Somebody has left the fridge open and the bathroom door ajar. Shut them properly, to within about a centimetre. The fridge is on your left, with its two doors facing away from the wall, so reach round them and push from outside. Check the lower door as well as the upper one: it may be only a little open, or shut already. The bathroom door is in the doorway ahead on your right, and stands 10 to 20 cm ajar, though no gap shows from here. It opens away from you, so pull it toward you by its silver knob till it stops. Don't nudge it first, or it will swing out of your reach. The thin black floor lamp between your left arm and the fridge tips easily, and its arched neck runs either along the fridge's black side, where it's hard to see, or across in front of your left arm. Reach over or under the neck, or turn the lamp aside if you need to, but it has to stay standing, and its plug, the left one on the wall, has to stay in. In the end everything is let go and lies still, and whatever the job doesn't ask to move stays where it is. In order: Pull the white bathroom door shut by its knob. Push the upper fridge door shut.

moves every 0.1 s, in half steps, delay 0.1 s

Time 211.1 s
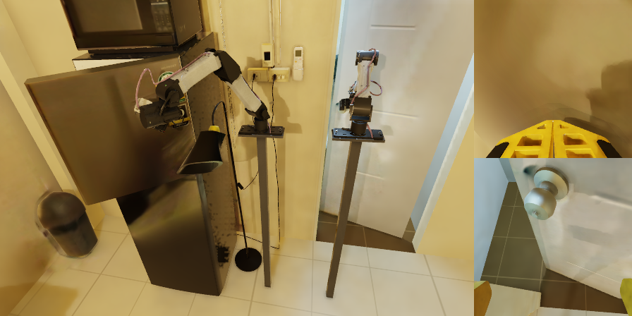C534 R658699656511563577599501485094 L408622507438542566540445573000

R492530559520494501500 L497486506514500504500
R492518545516494500500 L499490504512500502500
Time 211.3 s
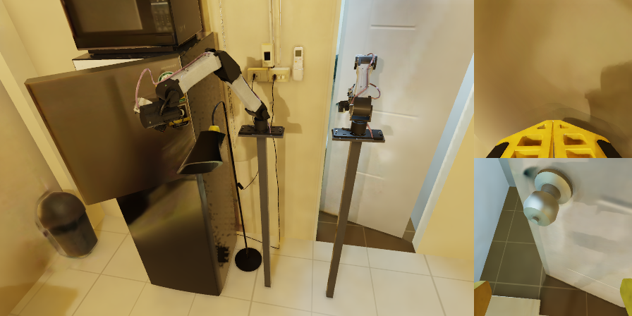C534 R658702659511561579599501486094 L407621507438542566540444573000

R491512539514494502500 L501496504510500499500
R487510535514494502500 L502500502506500499500
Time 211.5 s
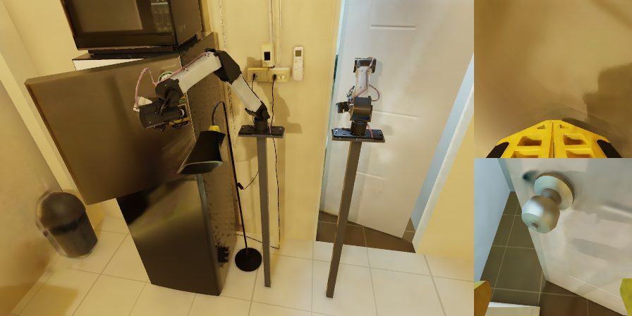C534 R659705663510558581599501487094 L407620507437539568541443571000

R487512537512494502500
R484514528510496501500
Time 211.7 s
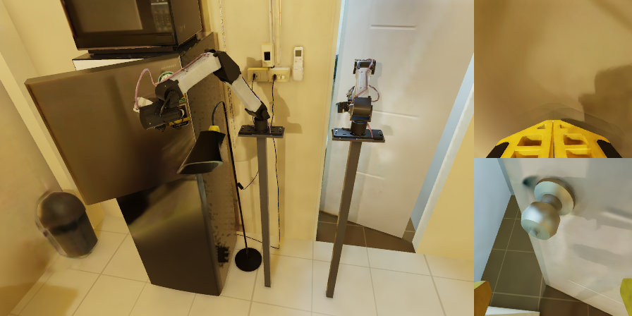C534 R659705665510555583599500488094 L407620508437537569541441570000

R485514522508496501500
R485510522508496501500
